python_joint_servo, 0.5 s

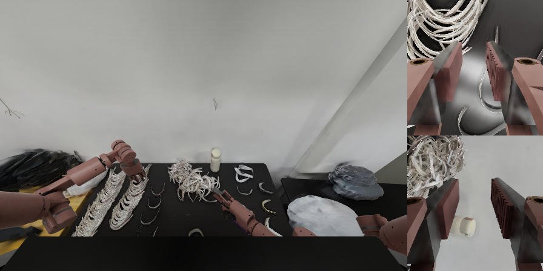R joints -88 79 24 -117 -49 53 -28, 350 -56 284, 75 57 -34, 27 21 94, 29. L joints -111 -82 119 -80 -18 86 -62, 512 384 123, 9 4 -100, 36 -93 -1, 21. Torso joints 270. Base. Camera 56 0 884, 75 0 -66, 0 -100 0
right.servo_j([-1.529, 1.377, 0.418, -2.035, -0.854, 0.920, -0.488])
right.gripper.move(0.029)
left.servo_j([-1.935, -1.433, 2.075, -1.389, -0.320, 1.505, -1.076])
left.gripper.move(0.021)
torso.move(0.270)
base.move(0.000, 0.000, 0.000)

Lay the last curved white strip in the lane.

right.gripper.move(0.030)
left.servo_j([-1.933, -1.417, 2.063, -1.421, -0.327, 1.523, -1.074])
left.gripper.move(0.022)
base.move(0.000, 0.000, 0.001)
